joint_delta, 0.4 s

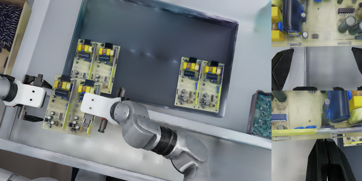R joints -62 -5 51 -9 10 79 36, 227 118 73, 10 57 -82, 99 -3 10, 0. L joints -38 94 -61 20 -40 -28 -71, 200 261 79, -1 -54 -84, -100 -2 2, 82. Camera 152 -1 851, 18 4 -98, 23 -97 0

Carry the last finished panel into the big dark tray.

R465381487510516387587500 L398407519425528649512499
